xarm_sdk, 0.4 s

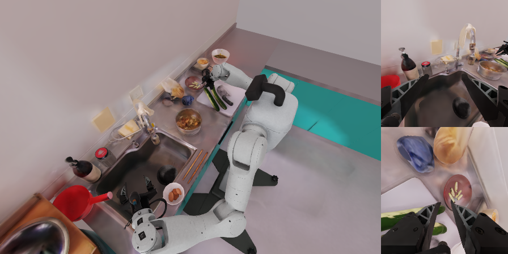R 497 -373 114, 56 -13 -82, 66 -54 53, 30. L 356 501 264, 82 -49 -29, -51 -86 1, 82. Camera 24 552 993, 31 -48 -82, -84 -54 -1
right.set_servo_cartesian([497.3, -373.1, 114.0, 147.3, -12.6, 58.4])
right.set_gripper_position(305)
left.set_servo_cartesian([356.2, 501.3, 264.2, 178.8, -73.2, -29.7])
left.set_gripper_position(850)

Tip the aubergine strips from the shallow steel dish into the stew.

right.set_servo_cartesian([508.5, -377.1, 97.2, 147.3, -12.5, 58.3])
right.set_gripper_position(312)
